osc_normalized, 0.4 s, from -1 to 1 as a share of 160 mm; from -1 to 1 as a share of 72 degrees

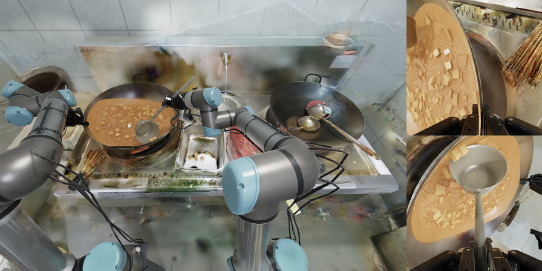R 637 160 344, 45 74 -50, -28 65 71, 16. L 602 591 245, 21 -44 -88, -35 80 -48, 8. Camera -75 -14 965, 63 -1 -77, -2 -100 0

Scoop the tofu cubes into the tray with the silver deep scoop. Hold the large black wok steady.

[0.006, -0.022, 0.005, 0.000, 0.000, 0.000, 1.00, 0.000, 0.000, 0.000, 0.000, 0.000, 0.000, 0.99]
